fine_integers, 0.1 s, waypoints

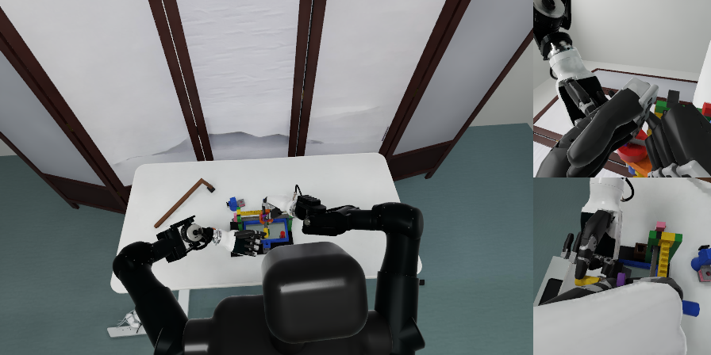R 420 37 184, -23 61 -76, 97 24 -9, 8, tips -18 145 183, -14 174 188, -25 143 149, -46 148 144, -68 151 138. L 365 30 158, 24 -90 37, 9 -36 -93, 13, tips 45 122 188, 46 178 194, 49 130 149, 69 134 140, 89 138 129. Camera -104 41 1182, 57 -2 -82, -4 -100 -1
41990,3659,18429,-15633,-19359,-4752,777,-1777,14528,18261,-1371,17439,18805,-2496,14268,14914,-4635,14767,14358,-6771,15062,13810,36479,2995,15763,-2228,16427,-24152,1339,4481,12247,18844,4550,17803,19443,4935,13023,14851,6930,13429,14013,8936,13787,12941

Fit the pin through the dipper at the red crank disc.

41992,3630,18413,-15803,-19298,-4774,0,-1780,14468,18295,-1371,17447,18806,-2496,14268,14914,-4635,14767,14358,-6771,15062,13810,36626,2859,16061,-2089,16381,-24180,0,4477,12167,18856,4557,17736,19443,4930,13023,14840,6929,13429,14013,8936,13787,12941
